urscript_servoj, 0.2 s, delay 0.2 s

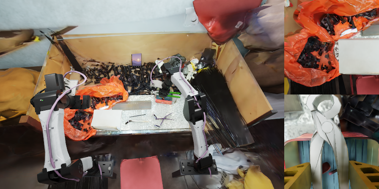R joints 17 139 126 -71 -13 -63, 464 -113 61, 3 25 -97, 99 -16 -1, 37. L joints 12 76 98 -84 5 12, 269 338 310, 46 1 -89, -1 -100 -2, 94. Camera -88 29 972, 51 -1 -86, -2 -100 0
servoj([0.3018, 2.4315, 2.2037, -1.2380, -0.2303, -1.1005]) # right
rq_move(155) # right
servoj([0.2104, 1.3336, 1.7076, -1.4713, 0.0857, 0.2046]) # left
rq_move(0) # left

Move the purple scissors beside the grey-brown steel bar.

servoj([0.3005, 2.4493, 2.2299, -1.2541, -0.2330, -1.1015]) # right
rq_move(114) # right
